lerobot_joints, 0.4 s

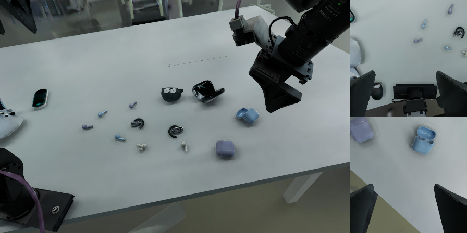R joints 43 98 82 -49 -9 -29, 276 -129 151, 20 41 -89, 95 -29 8, 87. L joints 10 86 109 -87 5 9, 276 439 313, 44 -1 -90, 0 -100 1, 87. Camera -85 -7 427, 68 21 -70, 19 -98 -10
{"right_j1.pos": 42.8, "right_j2.pos": 98.1, "right_j3.pos": 82.5, "right_j4.pos": -48.8, "right_j5.pos": -9.2, "right_j6.pos": -29.1, "right_grip.pos": 100, "left_j1.pos": 10.1, "left_j2.pos": 86.0, "left_j3.pos": 109.3, "left_j4.pos": -87.3, "left_j5.pos": 5.1, "left_j6.pos": 8.8, "left_grip.pos": 100}

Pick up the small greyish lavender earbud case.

{"right_j1.pos": 55.4, "right_j2.pos": 108.8, "right_j3.pos": 80.2, "right_j4.pos": -38.8, "right_j5.pos": -11.5, "right_j6.pos": -35.1, "right_grip.pos": 100, "left_j1.pos": 10.1, "left_j2.pos": 86.0, "left_j3.pos": 109.3, "left_j4.pos": -87.3, "left_j5.pos": 5.1, "left_j6.pos": 8.8, "left_grip.pos": 100}
